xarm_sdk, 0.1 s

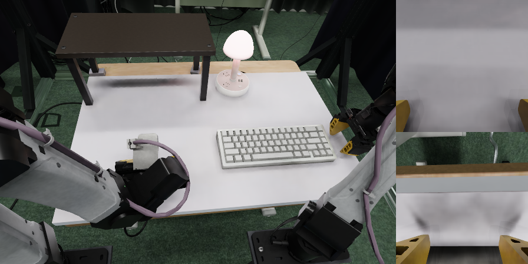R 261 -475 20, 0 28 -96, -100 1 0, 59. L 228 66 24, 84 -4 -55, -1 -100 5, 93. Camera -86 13 558, 60 -12 -79, -11 -99 6
right.set_servo_cartesian([260.7, -474.8, 20.4, 179.8, 16.1, -90.7])
right.set_gripper_position(538)
left.set_servo_cartesian([228.5, 66.4, 23.7, 174.9, -56.7, 3.6])
left.set_gripper_position(839)

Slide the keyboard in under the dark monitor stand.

right.set_servo_cartesian([260.4, -475.9, 20.2, 180.1, 16.4, -91.0])
right.set_gripper_position(543)
left.set_servo_cartesian([228.0, 78.9, 16.9, 179.5, -56.6, 1.3])
left.set_gripper_position(848)
